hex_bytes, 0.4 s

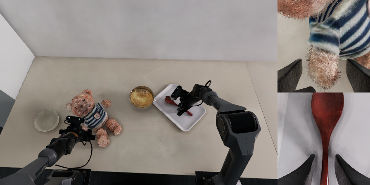R 225 844 383, -18 98 11, 60 2 80, 29. L -283 803 240, 0 86 51, 98 9 -16, 65. Camera 868, -1 87 49, 100 1 0

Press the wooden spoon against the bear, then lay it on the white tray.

80F7D16ED800800800B368008036EE80B7FA80654C
